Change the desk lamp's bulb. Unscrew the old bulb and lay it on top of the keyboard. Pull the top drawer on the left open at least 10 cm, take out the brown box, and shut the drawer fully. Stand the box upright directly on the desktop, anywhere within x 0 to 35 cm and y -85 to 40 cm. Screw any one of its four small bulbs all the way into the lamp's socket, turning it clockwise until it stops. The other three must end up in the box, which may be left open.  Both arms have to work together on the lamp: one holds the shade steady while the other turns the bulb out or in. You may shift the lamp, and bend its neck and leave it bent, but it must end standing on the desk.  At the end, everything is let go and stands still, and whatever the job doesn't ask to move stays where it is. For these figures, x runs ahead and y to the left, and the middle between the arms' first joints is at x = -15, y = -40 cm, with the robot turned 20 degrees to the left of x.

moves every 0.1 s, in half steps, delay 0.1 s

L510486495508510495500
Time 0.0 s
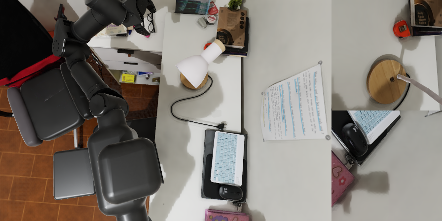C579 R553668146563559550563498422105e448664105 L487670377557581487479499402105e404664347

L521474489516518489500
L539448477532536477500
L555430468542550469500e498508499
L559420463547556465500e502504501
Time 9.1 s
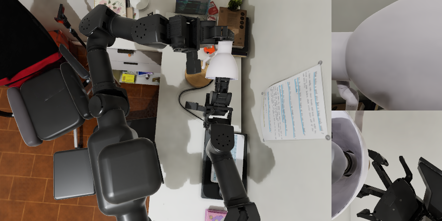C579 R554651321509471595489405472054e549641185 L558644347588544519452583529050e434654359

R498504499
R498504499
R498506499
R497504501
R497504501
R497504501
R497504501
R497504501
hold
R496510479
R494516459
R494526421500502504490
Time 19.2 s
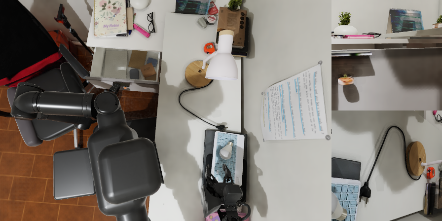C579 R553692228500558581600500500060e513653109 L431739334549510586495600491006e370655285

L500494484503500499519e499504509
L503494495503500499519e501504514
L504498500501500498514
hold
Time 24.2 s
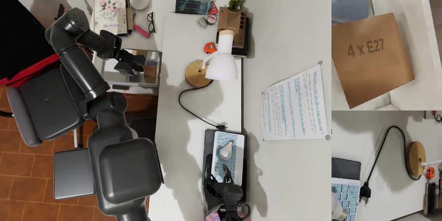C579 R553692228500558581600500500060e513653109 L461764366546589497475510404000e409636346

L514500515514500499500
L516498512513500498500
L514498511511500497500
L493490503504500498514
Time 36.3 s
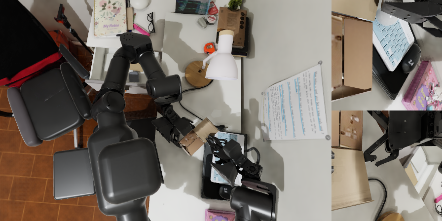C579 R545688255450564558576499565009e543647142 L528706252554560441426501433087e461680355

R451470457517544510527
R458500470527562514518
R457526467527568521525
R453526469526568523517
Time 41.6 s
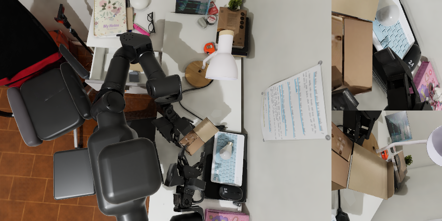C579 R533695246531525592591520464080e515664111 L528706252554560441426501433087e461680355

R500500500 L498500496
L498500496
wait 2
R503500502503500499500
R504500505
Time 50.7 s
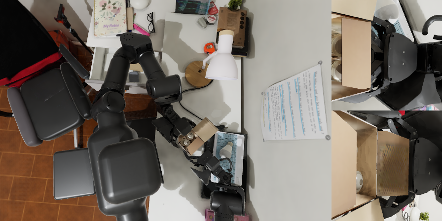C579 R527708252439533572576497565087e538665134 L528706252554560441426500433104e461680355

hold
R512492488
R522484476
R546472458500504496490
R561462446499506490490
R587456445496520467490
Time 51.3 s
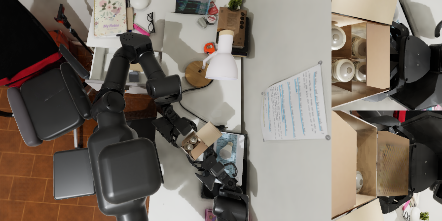C579 R532705246440535572576497565087e536663130 L528706252554560441426500433104e461680355

R604454448493530449490
R600446455492532439490 L509484508507502488493
R594444463491534434490 L517468515513504475493
R571444487489534433490 L534438525526506453476
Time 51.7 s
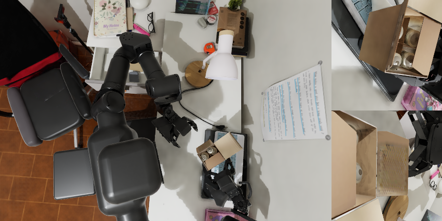C579 R553698236473556578582471549087e527655120 L529704253557558442426507434101e461679355

R550446507490534431490 L543418533538508434479
R518448527489530433490 L548418529540510426462
R501452540488530434490 L546430525540510426472
R490458543490524443490 L536448517535508437466
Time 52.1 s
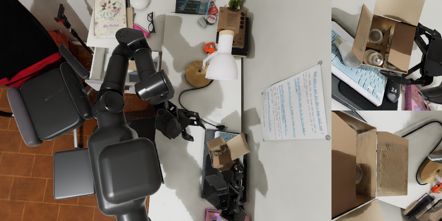C579 R565688238531563571568433530087e525648119 L541686260581535453442563448058e459674357

R486466538491518453490 L529462510533508445478
R492478528494512468490 L516480505522508464481
R491482523496504479490 L508494502514506480490
R499490509499502490490 L505502503507502492494
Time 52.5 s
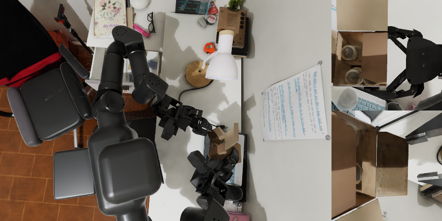C579 R564684244552557564554420527087e533642128 L546679262587518453462585463034e454673358

R498494503 L502504501
R500496500
hold
hold
L512496488499496502500
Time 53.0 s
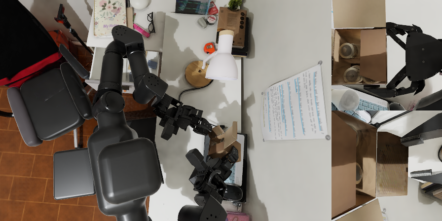C579 R563683244553556564552419527087e535641130 L546679262587518453463586464030e455673357

L523490477499494502500
L534482462500496500500
L544486461500494500500
L542494469
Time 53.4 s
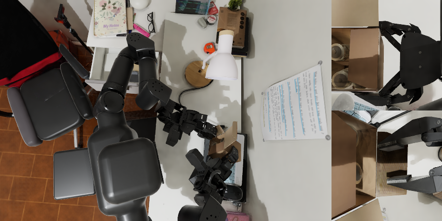C579 R563683244553555564552419527087e535641130 L552678257588519457463585463030e469679353

L536504479e540492484
L528506491e519484495
L520504491
L515502490500502500495
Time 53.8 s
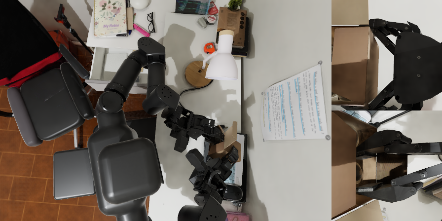C579 R563683244554555564552419527087e535641130 L558678253589519458464585462030e480679348

L514504492499502502495
L509504496499500502472
L502504497500500500474
L501502498500500500476
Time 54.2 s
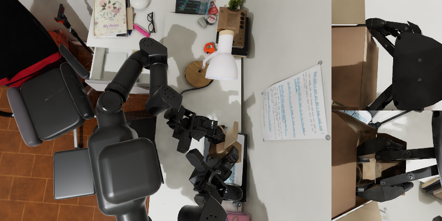C579 R563683244554555564552419527087e535641130 L560678252588518457464585462024e481679348

L500502500502500501477
L500502500501500503477
hold
hold
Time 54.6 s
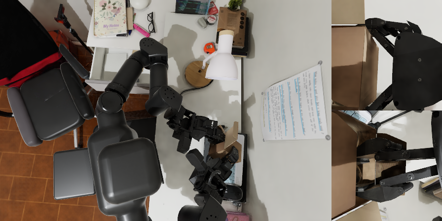C579 R563683244554555564552419527087e534641130 L560678252588519457464585462024e481679348

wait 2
R509504496 L487498506
R518508490 L476492513
R531512479 L461484518
R539514474 L453478523
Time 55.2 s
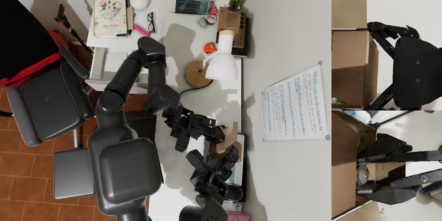C579 R564684244552555565551419528087e533642128 L557677254588520457463585462024e478678349

R541514475 L450472528
R541514475 L449466530e440458534
R532516477 L483442532e452446529
R527516479 L514422534500500493490
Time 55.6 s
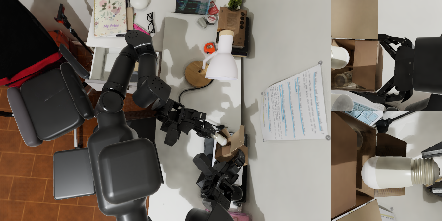C579 R571685241553554565550418527087e530644124 L548673260587522457461584462024e469674354

R515512486 L524434531499498495490
R508508491 L518454520
R506506494 L509474508
R506506494 L503488502
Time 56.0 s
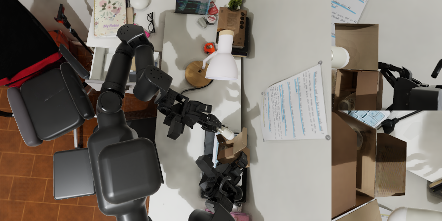C579 R573686239553555565551418527087e529645123 L551663264588520457463585462024e466668357

R504506493 L500496500
R503506495 L500496500
R503506495
R501504498
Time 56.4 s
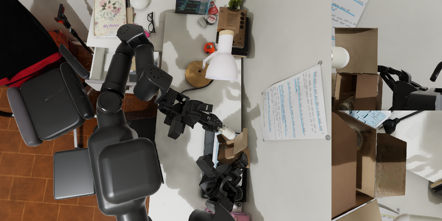C579 R573687239554555564551418527087e529645123 L552662264588519457463585462024e466667357

hold
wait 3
R492496486501498503490
R484490469500496507490
R466480440504492516490
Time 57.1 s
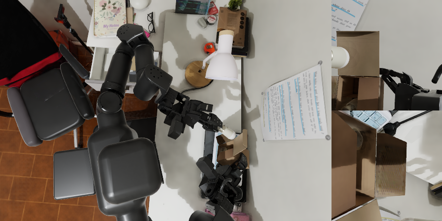C579 R572687236551557564554421528087e523647118 L552662265588519457463585462024e466667357

R451474419507488523490
R435498437512480542490
R421526469513472559490
R424546491514470567490 Le496486502
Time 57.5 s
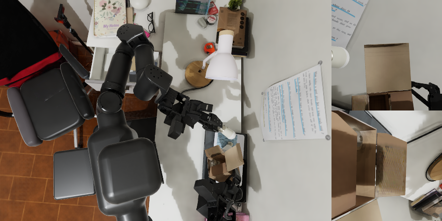C579 R556687225519564574571439535087e510652108 L552662265588519457463585462024e465667357

R426556507514470567490 Le495484504
R425564513513468568490
R422566514512466570490
R417570522509468566490
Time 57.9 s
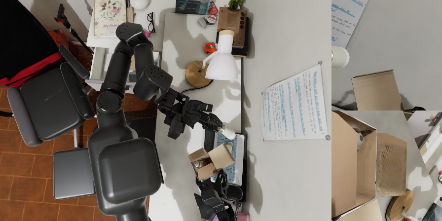C579 R542696227476556580582468547087e513655110 L552662265588519457463585462024e465666357

R410572532509472562490
R412566545505478545490
R420560555503486530490
R438544549503492518490
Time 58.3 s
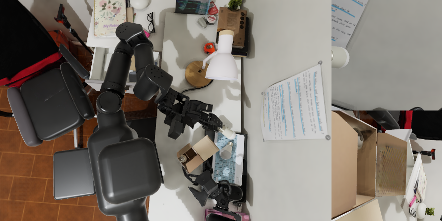C579 R525709235445536575580495560087e526659119 L552662265588519457463585462024e465665357

R453538535500494512490 Le496486502
R477530519501496505490 Le496484502
R490526505
R500516500500500500518
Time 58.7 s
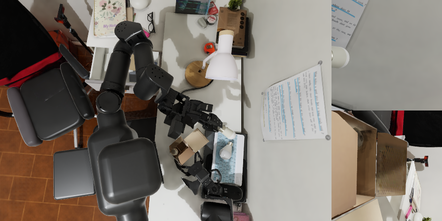C579 R518716241440531574577499563087e533664126 L552662265588519457463585462024e464664357

R498504499500500500518
R499500502500500500514
R499500502500500500505
hold
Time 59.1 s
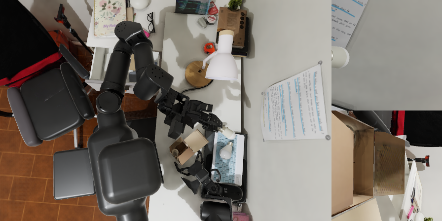C579 R517717241440531574577500563104e533664126 L552662265588519457463585462024e464664357

hold
hold
R511494486
R522488471
R544464450
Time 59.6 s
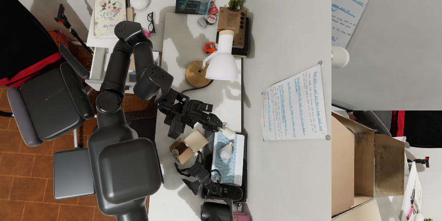C579 R518716239439531573577500564104e531664125 L552662265588519457463585462024e464663357

R558444435
R550408455
R531382479501504498500
R531368484512508500487 L490502485497512498490
